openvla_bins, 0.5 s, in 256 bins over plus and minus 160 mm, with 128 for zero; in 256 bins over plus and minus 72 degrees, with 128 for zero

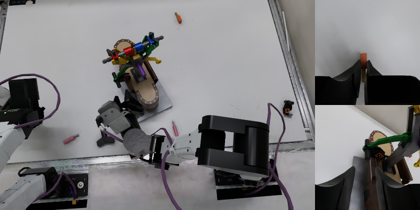R -110 -28 719, -41 -86 30, 83 -49 -27, 36. L -426 37 785, -63 -6 77, 44 -85 29, 11. Camera 804, -1 -33 -94

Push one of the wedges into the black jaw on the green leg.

128 128 128 128 128 128 108 128 132 130 128 128 128 0
